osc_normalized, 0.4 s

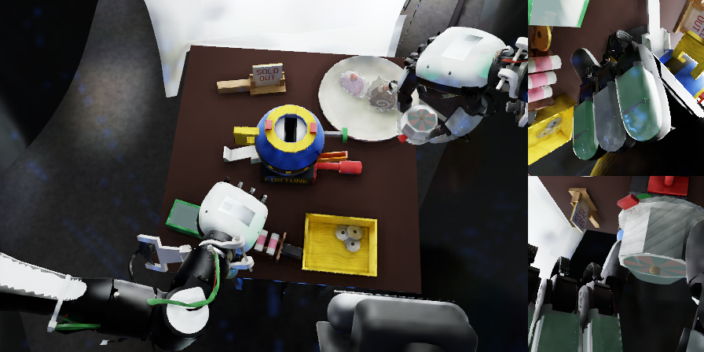R 454 -192 191, -48 52 -71, -74 -67 1, 45, tips 45 106 70, 47 37 75, 21 76 6, 35 74 -10, 48 73 -25. L 285 86 54, -6 -26 -96, 97 -24 0, 58, tips 30 -112 75, 31 -28 78, 20 -73 13, 36 -71 1, 49 -73 -16. Camera 131 19 767, 35 3 -94, 7 -100 0

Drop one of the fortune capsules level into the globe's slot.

[0.000, 0.000, 0.000, -0.006, 0.001, 0.004, 0.50, 0.000, 0.000, 0.000, 0.000, 0.000, 0.000, 0.000, 0.000, 0.000, 0.000, 0.000, 0.000, 0.000, 0.000, 0.000, 0.067, -0.138, -0.121, 0.010, -0.003, 0.006, -0.17, 0.000, 0.000, 0.000, 0.000, 0.000, 0.000, 0.000, 0.000, 0.000, 0.000, 0.000, 0.000, 0.000, 0.000, 0.000]
